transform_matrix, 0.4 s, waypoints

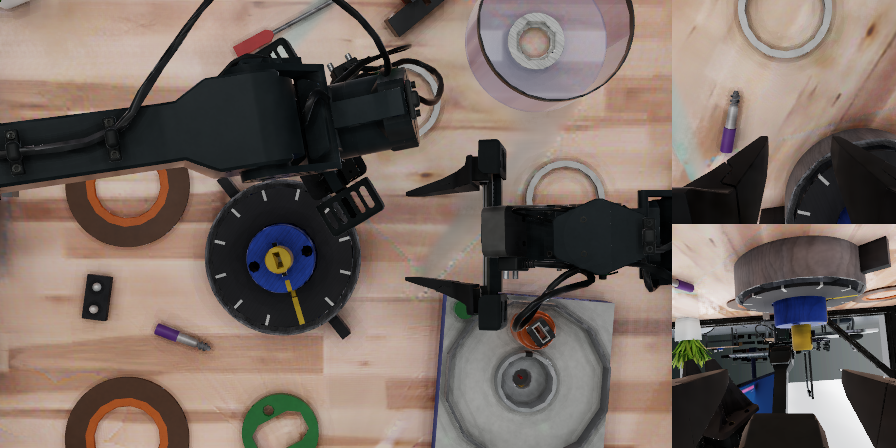R -7 -79 129, -2 94 -35, -100 1 7, 80. L 88 16 126, 9 -17 -98, -86 -50 1, 33. Camera 4 6 856, 0 0 -100, 1 -100 0
right matrix: -0.070 -0.997 -0.017 -0.007 -0.351 0.009 0.936 -0.079 -0.934 0.071 -0.351 0.129; gripper: 0.080
left matrix: 0.496 -0.863 0.092 0.088 -0.846 -0.505 -0.173 0.016 0.196 0.008 -0.981 0.126; gripper: 0.033

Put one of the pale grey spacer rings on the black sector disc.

left matrix: 0.682 -0.708 0.182 0.172 -0.682 -0.706 -0.190 -0.039 0.263 0.005 -0.965 0.050; gripper: 0.024
